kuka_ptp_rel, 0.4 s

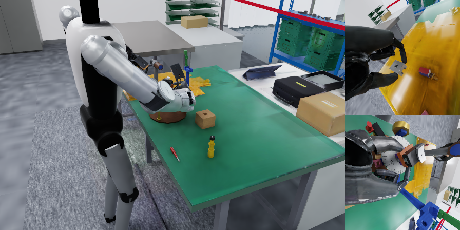R joints -47 -5 64 -41 -17 22 -28, 407 10 166, -44 84 -31, 89 46 0, 40, tips 75 130 70, 41 141 146, 26 99 68, 2 107 72, -20 113 68. L joints -23 57 -48 -92 -5 -9 28, 382 394 89, -1 -16 -99, -100 3 1, 29, tips 50 -125 89, 6 -131 147, -8 -97 68, -29 -99 69, -49 -97 67. Camera -161 -1176 768, 38 77 -51, 90 -44 0

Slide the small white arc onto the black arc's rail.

R: GRIP(0.0)
L: PTP_REL {A1 -10.35, A2 6.97, A3 2.31, A4 -10.22, A5 3.82, A6 -16.61, A7 -1.68}
L: GRIP(0.0)
